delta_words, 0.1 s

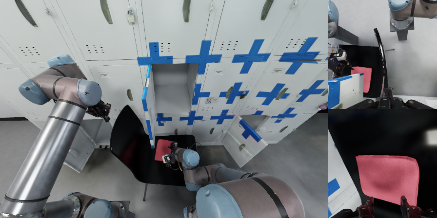R 16 889 410, -36 79 49, -19 45 -87, 48. L -298 510 410, 25 96 -9, -97 25 3, 0. Camera 982, -2 73 68, 100 2 0

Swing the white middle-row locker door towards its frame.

R right 61 up 57 near 7 tipaway 1 cw 3 tipright 4 open 1 L right 0 close 1
